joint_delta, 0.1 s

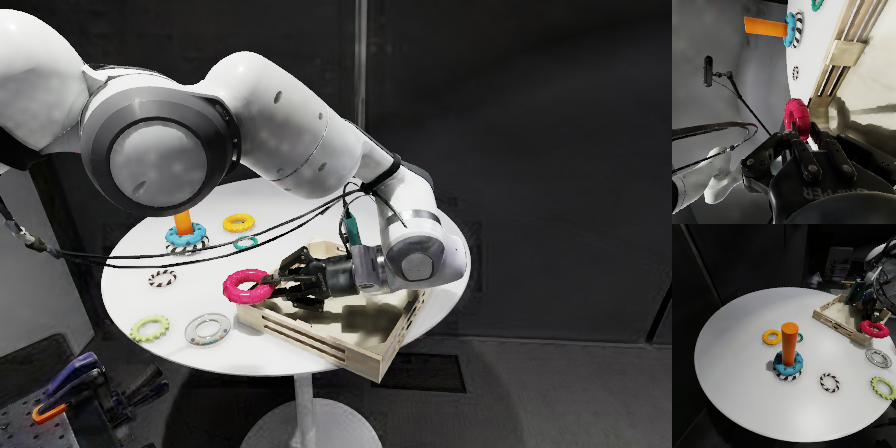R joints -16 70 0 -64 35 64 116, 499 25 81, -65 73 -23, 15 -17 -97, 29. Camera 184 -484 528, 61 64 -48, 72 -69 -1

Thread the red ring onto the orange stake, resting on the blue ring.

R510397507393524528520471
